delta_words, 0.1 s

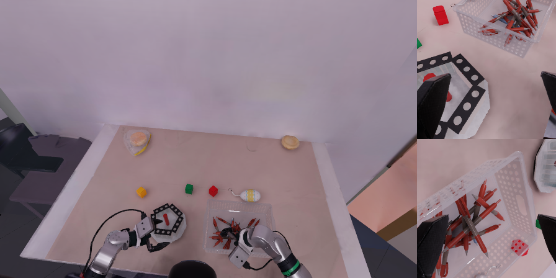R 90 859 287, -50 85 19, -74 -53 42, 84. L -159 839 311, 80 48 36, 42 -3 -91, 84. Camera 991, 1 73 69, 100 -1 0

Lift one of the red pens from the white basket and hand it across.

R right 12 up 1 away 15 tipaway 5 ccw 4 tipright 5 L left 8 up 17 away 15 ccw 4 tipleft 1
